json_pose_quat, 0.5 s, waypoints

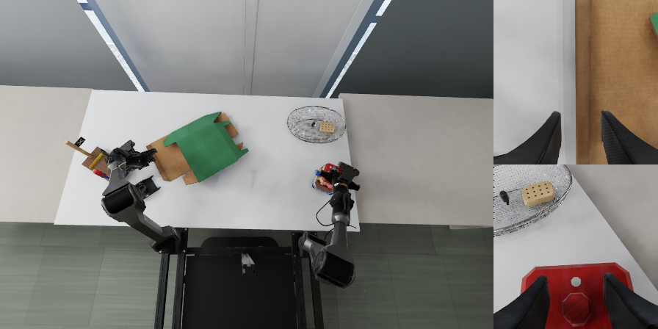R 303 -420 172, 72 -29 -63, -38 -93 -1, 43. L 352 449 65, 28 -17 -95, 52 -80 29, 33. Camera 0 0 1108, 32 -2 -95, 3 -100 3
{"right": {"position": [0.303, -0.420, 0.172], "rotation": [0.077, 0.887, -0.176, 0.421], "gripper": 0.043}, "left": {"position": [0.352, 0.449, 0.065], "rotation": [0.122, 0.943, 0.291, 0.108], "gripper": 0.033}}

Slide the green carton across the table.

{"right": {"position": [0.302, -0.423, 0.171], "rotation": [0.083, 0.886, -0.177, 0.420], "gripper": 0.045}, "left": {"rotation": [0.124, 0.944, 0.289, 0.105], "gripper": 0.032}}
